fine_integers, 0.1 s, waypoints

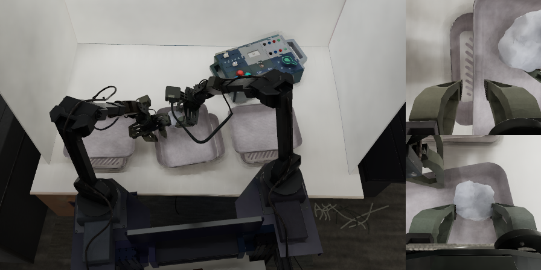R 312 22 97, 4 54 -84, 99 -11 -2, 51. L 253 92 74, 2 -31 -95, 7 -95 31, 30. Camera -425 15 1233, 50 -6 -86, -12 -99 0
31222,2241,9717,-20096,-17899,-5660,5098,25306,9229,7441,28200,1023,63,3010

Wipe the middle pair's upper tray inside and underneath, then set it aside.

32863,2458,7835,-20185,-17965,-5767,3010,24882,9296,6771,28182,903,-12,0
